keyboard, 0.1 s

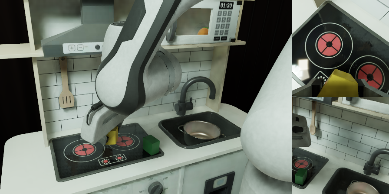R -79 335 548, -16 98 11, 45 -3 89, 38. Camera 397, 1 39 92, 100 -4 0

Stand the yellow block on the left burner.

> a14 r2 s1 q1 x5
